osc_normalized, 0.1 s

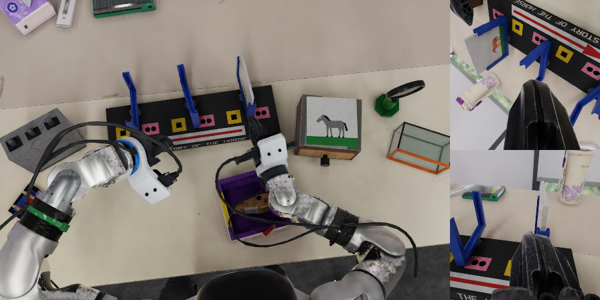R 364 -69 126, 97 23 -7, 24 -97 1, 0. L 320 97 181, 41 -51 -75, -17 77 -61, 0. Camera 70 17 958, 28 -3 -96, -11 -99 0

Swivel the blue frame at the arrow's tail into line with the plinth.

[0.010, 0.021, -0.018, -0.021, 0.055, 0.064, 1.00, 0.000, 0.000, 0.000, 0.000, 0.000, 0.000, 1.00]
